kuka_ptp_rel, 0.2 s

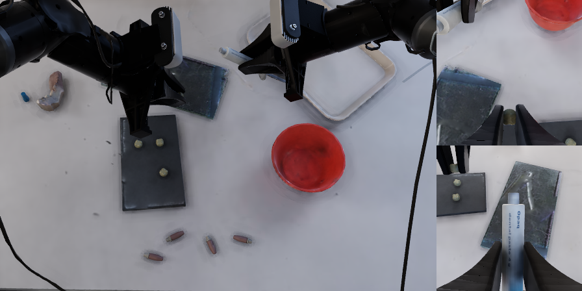R joints 0 122 -84 59 65 -116, 408 -67 114, 2 77 -63, 100 0 4, 16. L joints -24 108 -70 -53 48 99, 344 39 113, 9 -62 -78, -100 -9 -5, 10. Camera 4 8 704, 41 -5 -91, 2 -100 6

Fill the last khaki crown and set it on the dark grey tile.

R: GRIP(0.0)
L: PTP_REL {A1 0.81, A2 1.02, A3 -2.30, A4 -9.06, A5 -0.05, A6 6.60}
L: GRIP(3.3)
